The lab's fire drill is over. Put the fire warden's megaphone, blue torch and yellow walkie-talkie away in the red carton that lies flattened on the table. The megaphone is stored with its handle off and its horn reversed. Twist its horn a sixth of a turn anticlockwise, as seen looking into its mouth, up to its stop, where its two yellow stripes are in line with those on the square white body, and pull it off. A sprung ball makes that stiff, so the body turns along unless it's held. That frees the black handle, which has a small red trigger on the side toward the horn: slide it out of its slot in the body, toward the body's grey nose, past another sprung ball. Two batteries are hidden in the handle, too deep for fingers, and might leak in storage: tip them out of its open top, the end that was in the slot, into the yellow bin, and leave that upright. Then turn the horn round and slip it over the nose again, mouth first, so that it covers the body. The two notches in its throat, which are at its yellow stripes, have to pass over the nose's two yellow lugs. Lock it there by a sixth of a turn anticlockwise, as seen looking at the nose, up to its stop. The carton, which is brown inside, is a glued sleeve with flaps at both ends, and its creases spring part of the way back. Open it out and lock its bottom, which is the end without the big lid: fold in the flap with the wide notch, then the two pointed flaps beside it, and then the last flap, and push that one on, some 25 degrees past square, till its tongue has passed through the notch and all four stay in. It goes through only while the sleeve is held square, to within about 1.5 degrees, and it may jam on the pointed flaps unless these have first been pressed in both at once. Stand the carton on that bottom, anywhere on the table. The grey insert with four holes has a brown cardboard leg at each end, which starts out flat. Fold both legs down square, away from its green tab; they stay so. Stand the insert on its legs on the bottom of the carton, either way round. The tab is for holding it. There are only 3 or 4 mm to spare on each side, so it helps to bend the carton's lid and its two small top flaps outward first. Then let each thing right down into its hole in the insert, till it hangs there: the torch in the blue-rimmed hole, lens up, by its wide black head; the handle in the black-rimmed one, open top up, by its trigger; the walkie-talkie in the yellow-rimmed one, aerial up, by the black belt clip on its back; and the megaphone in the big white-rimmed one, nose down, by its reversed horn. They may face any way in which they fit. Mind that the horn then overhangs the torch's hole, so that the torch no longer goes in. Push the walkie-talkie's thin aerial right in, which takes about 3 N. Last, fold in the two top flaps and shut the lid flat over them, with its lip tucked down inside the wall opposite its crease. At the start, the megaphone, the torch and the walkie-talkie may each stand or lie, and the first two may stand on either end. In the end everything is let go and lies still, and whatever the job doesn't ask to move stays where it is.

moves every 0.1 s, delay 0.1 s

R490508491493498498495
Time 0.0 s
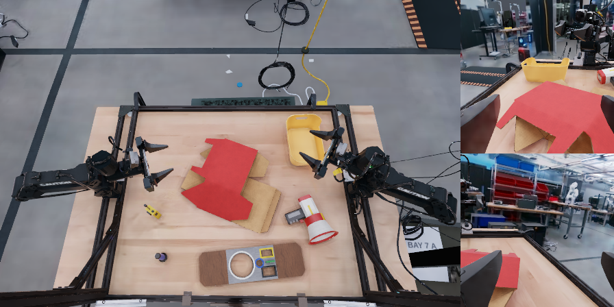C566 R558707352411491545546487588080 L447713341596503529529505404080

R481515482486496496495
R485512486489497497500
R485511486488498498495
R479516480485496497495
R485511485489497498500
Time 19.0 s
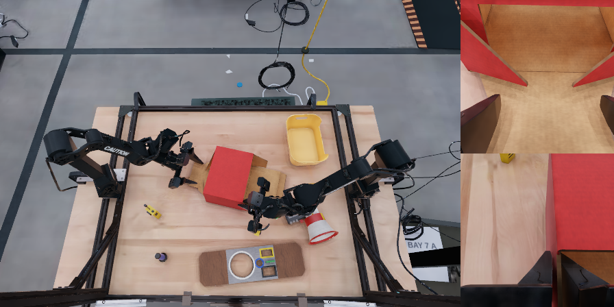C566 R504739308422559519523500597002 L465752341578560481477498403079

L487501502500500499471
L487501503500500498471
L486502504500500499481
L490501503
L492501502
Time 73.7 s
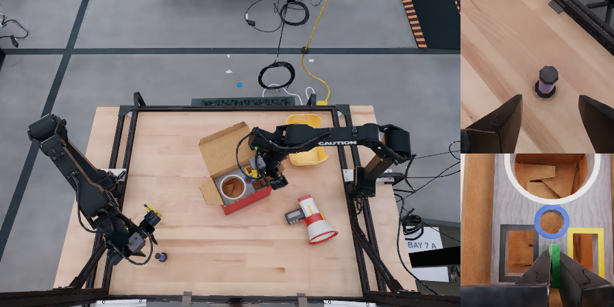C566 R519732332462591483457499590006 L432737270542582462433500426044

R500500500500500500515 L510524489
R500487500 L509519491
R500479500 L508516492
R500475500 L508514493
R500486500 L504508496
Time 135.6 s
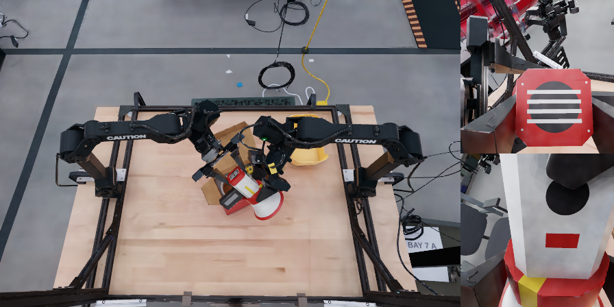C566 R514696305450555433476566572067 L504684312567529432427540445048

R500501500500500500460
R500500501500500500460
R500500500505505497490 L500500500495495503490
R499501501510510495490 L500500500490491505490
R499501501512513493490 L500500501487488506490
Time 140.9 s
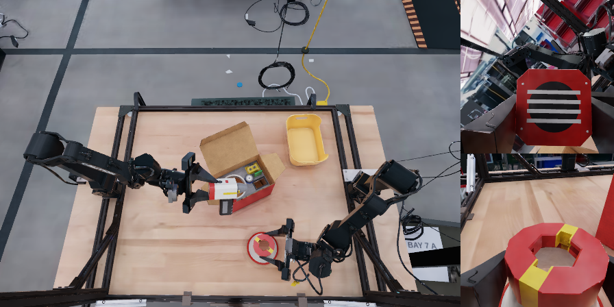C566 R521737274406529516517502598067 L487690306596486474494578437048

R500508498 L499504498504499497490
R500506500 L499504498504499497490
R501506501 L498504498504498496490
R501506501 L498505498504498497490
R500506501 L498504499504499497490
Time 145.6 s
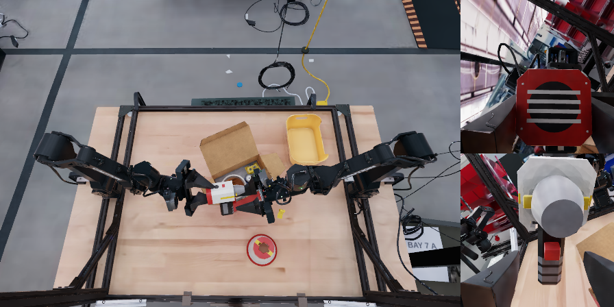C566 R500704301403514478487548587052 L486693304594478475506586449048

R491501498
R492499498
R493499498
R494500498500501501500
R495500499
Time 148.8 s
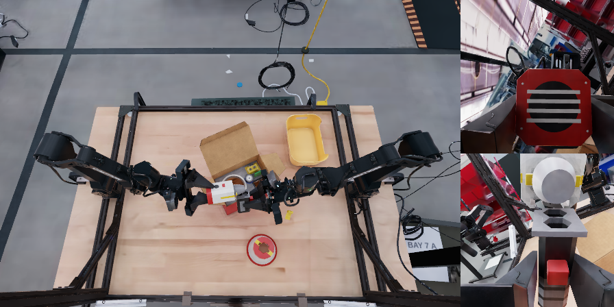C566 R506706302403513479488548587023 L486693305594478475507586449048

R505502498
R504501499
R504501499
R503500500
hold
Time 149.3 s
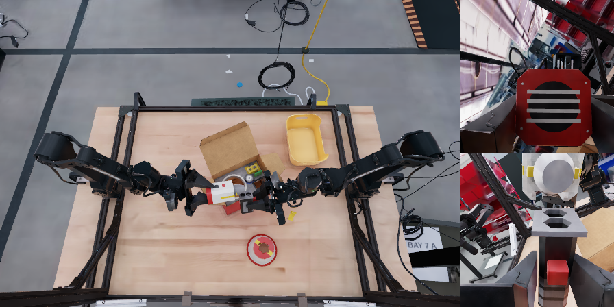C566 R508707301403513479488548587023 L486693305594478475507586449048

hold
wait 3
R510501501499501499490
R520504502498502498490
R523497510495506496490
R521488517491510494490
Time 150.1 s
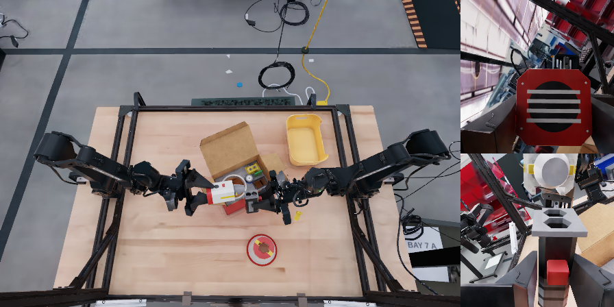C566 R514707302403514481490549586023 L486693305594478475507586449048

R519482522489513492490
R519483523489513492490
R518485523489513492490
R518487523488513492490
R518491524489513492490
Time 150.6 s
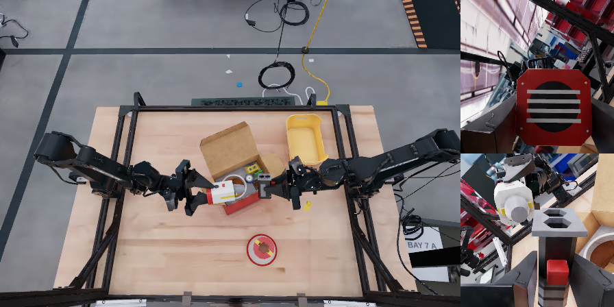C566 R523699313403525499516563576023 L486693305594478475507586449048

R518494523489513492490
R518498523489513492490
R519500523488514492490
R519505522488513492490
R518507522489513492490
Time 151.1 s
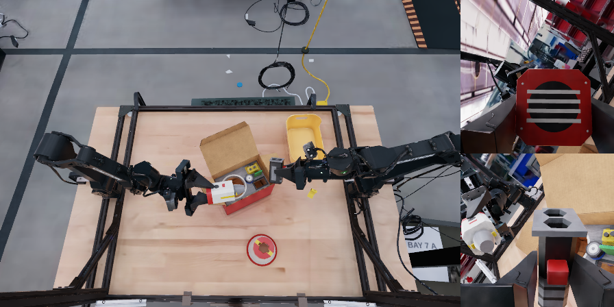C566 R532697325410540515542572556023 L486693305594478475507586449048

R518509522489513492490
R518508522489513492490
R518509522489513492490
R518509522489513492490
R518512522489513492490
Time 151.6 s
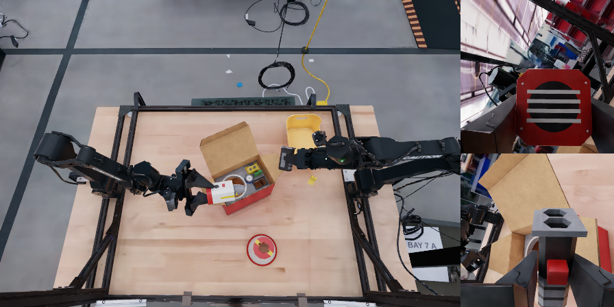C566 R541701336422556526562573530023 L486693305594478475507586449048

R518515522489513492490
R518519522489514492490
R517523521489513492490
R517526521489513492490
R517528521489512492490
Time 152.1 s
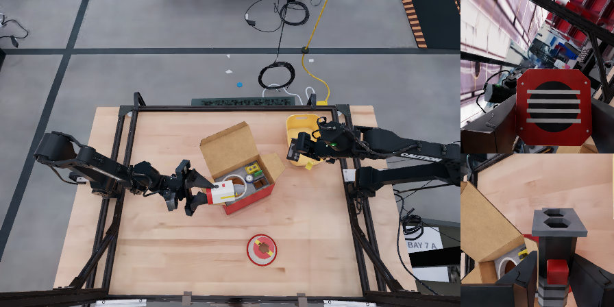C566 R550710347437571531575566500023 L486693305594478475507586449048

R511519513493508495490
R510519511494507496490
R511522513493508495490
R511523514493509495490
R506513507496504497490
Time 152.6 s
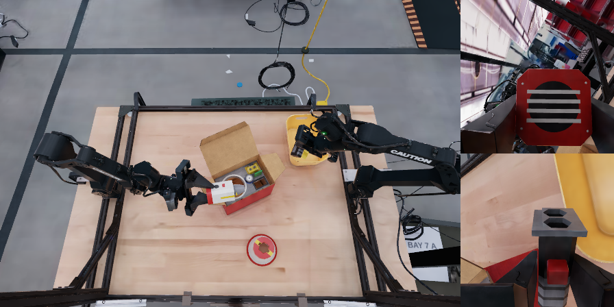C566 R557721355450581530580557479023 L486693305594478475507586449048

R505511505497503498490
R505511506496504498490
R505513507496504497490
R504510506497503498490
R504508504498502498490
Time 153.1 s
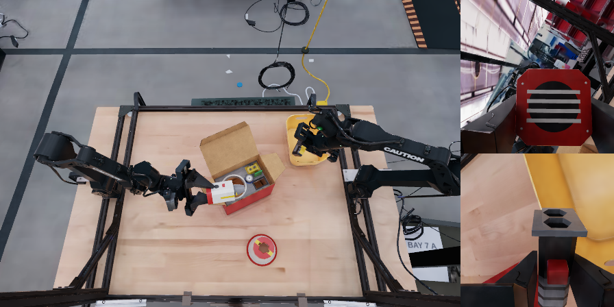C566 R559727358455585528580552470023 L486693305594478475507586449048

R503506503498502499490
R502505503499502499490
R502505502499502499490
R502505502498502499490
R502505502
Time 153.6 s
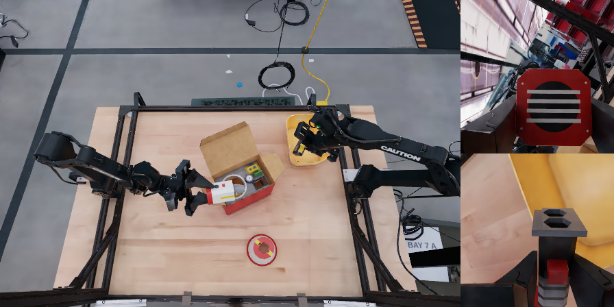C566 R560729359458586528580550466023 L486693305594478475507586449048

R502505502499501499490
R501503501
hold
hold
hold
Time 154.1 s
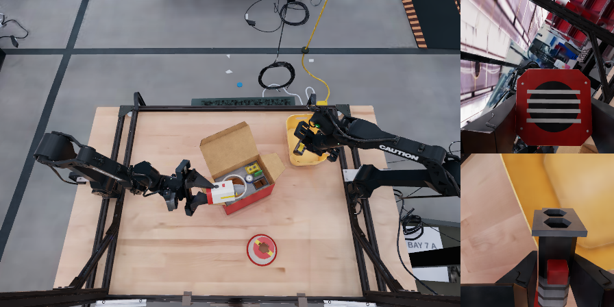C566 R561730360459587527580549464023 L486693305594478475507586449048

R500501499493499503490
R500500499487499507490
R499500499485499510490
R499500499485499510490
R499500499485499509490
R499500499485499509490
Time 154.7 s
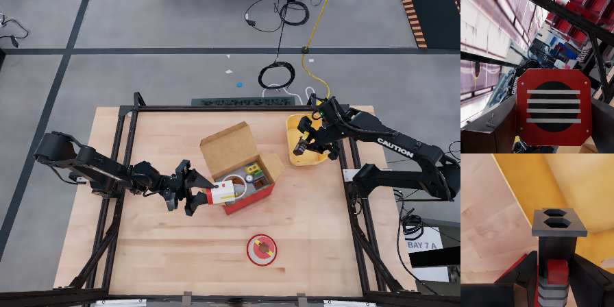C566 R561731360448585509574550454023 L486693305594478475507586449048

R500500499485500509490
R500500500485500509490
R500501500485499509490
R500501501485499509490
R501501501485499509490
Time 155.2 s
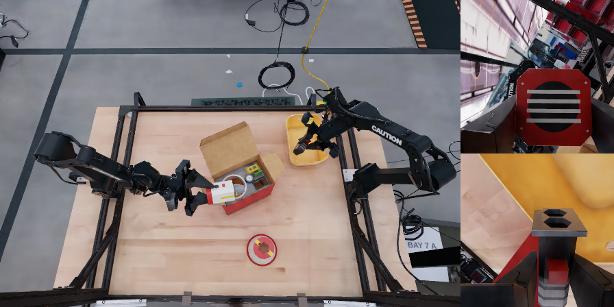C566 R561731360436575487566546441023 L486693305594478475507586449048

R501501502485500509490
R501502502485500509490
R501502502485500509490
R502502501484500509490
R502502501484500509490
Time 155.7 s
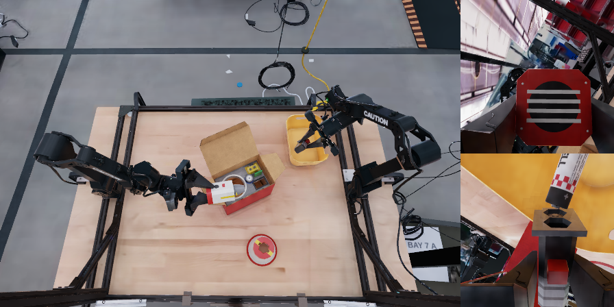C566 R561732361425559469560539430023 L486693305594478475507586449048

R501501500490500506490
R500500500497500502490
hold
hold
hold
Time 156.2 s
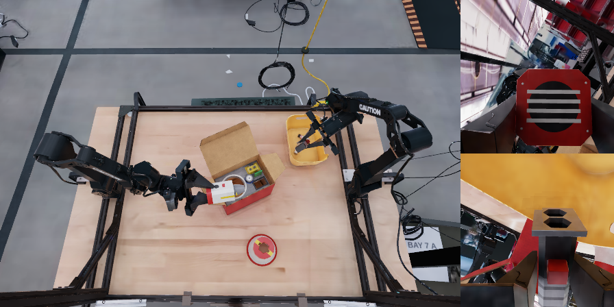C566 R561732361422550463557534426023 L486693305594478475507586449048

hold
R502496493508498500490
R503493486516496501490
R504492482520495501490
R504492481520496501490
R503492481520496501490
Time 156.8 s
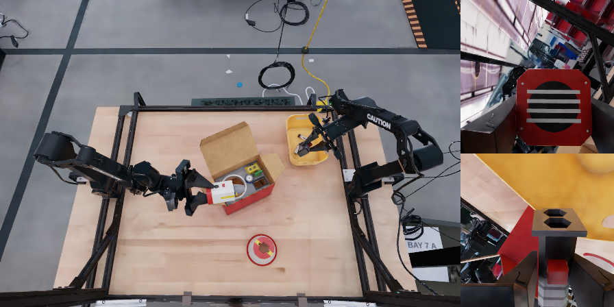C566 R563729356423556470560550437023 L486693305594478475507586449048

R502492481519496500490
R502493480519496500490
R502494481520496501490
R501495481519496501490
R500495481519496501490
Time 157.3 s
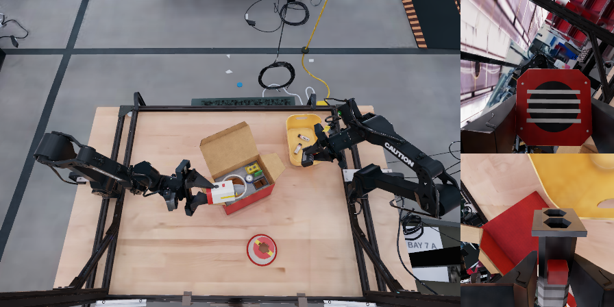C566 R564725346423562485563568463023 L486693305594478475507586449048

R499497481519496500490
R498499482519496500490
R496501483519496500490
R495502483519496501490
R495503483518496501490
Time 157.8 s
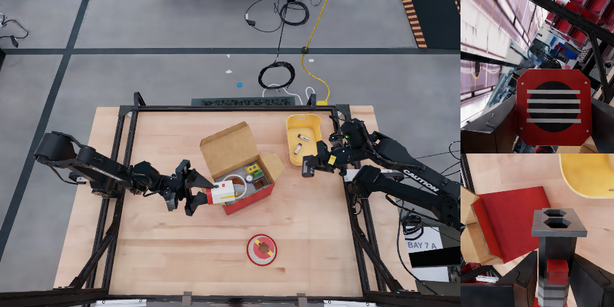C566 R563725337424565500564576493023 L486693305594478475507586449048

R494503484519497501490
R494503483519497501490
R493503483519497500490
R493502484519497501490
R493502483519496501490
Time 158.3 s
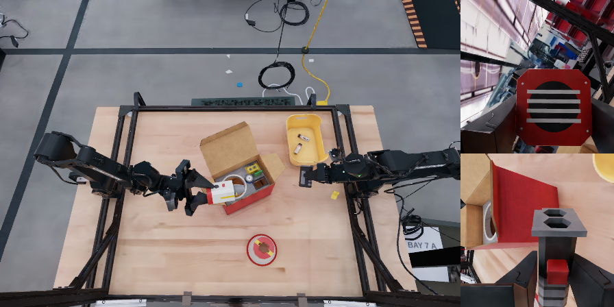C566 R560725328421559515561576523023 L486693305594478475507586449048

R493503482519496501490
R493503482519497501490
R492504482519497501490
R491505482519496501490
R489507482520496501490
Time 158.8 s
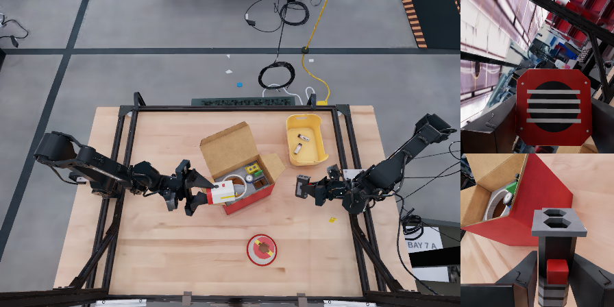C566 R556727319419551528557564551023 L486693305594478475507586449048

R488509482520496501490
R488510482520496501490
R487511483520496500490
R486512483520496500490
R485512483520496501490
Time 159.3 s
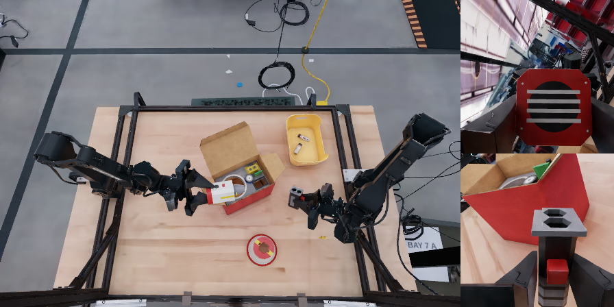C566 R550732311416538539553541574023 L486693305594478475507586449048

R484513482519496501490
R483514482519496501490
R483515482520496501490
R484514483519497500490
R490509490512498500490
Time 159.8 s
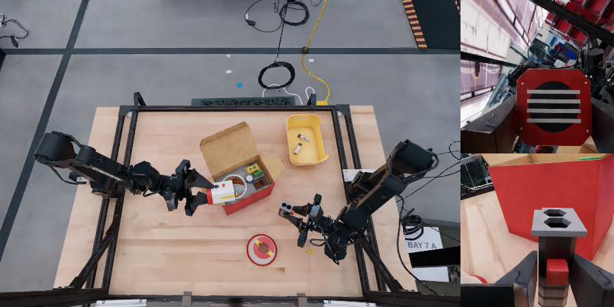C566 R542739302412523542546513588023 L486693305594478475507586449048

R493510493507499501490
R495513495506499501490
R495512495506499500490
R496509496505499500490
R498508498
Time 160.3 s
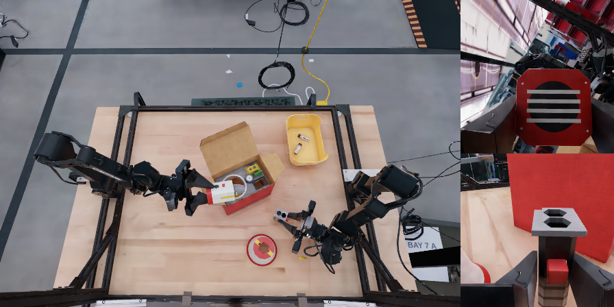C566 R539745298411517543544501590023 L486693305594478475507586449048

R499507499
R500507500
R500506500
R500505500
R500505500
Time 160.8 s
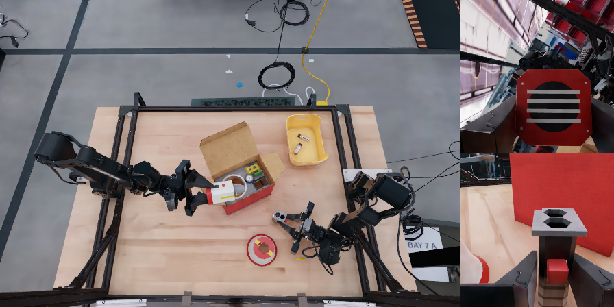C566 R538748298411516543543500590023 L486693305594478475507586449048

R500505500
R500504500
hold
hold
hold
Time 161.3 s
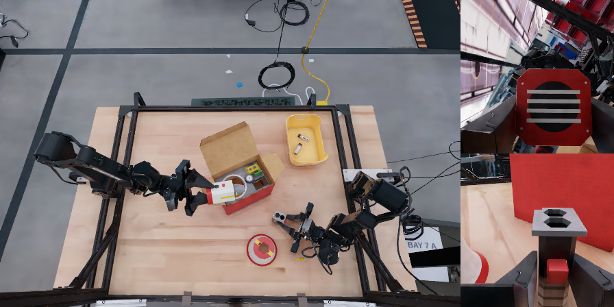C566 R538750298411516543543500590023 L486693305594478475507586449048

hold
R500500500500500500524
R500499500499500500524
R500477500500500500520
R500454501
R499454498498501498500
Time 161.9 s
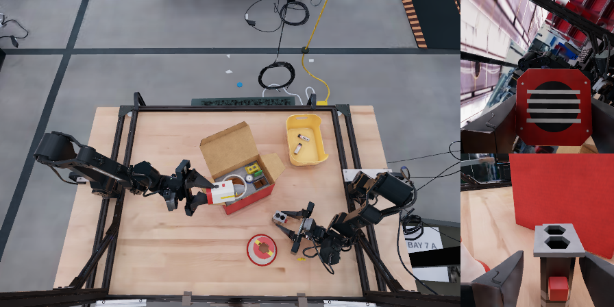C566 R538744298411516543543501590045 L486693305594478475507586449048

R498464495497501495500
R495475488492502490507
R493481484490503486507
R492486482489504484510
R492488482489504485506
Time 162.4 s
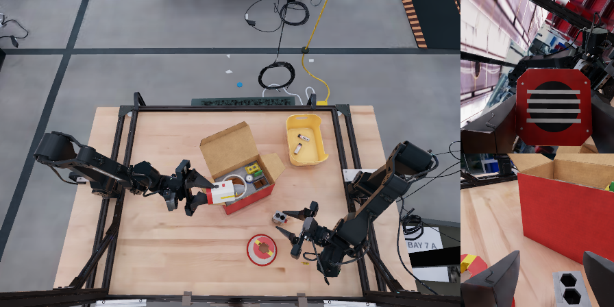C566 R536730293417534544548503588052 L486693305594478475507586449048

R492492481489503485508
R492496481489504484505
R493498481490504484508
R493499481490504484506
R492501481489504484508
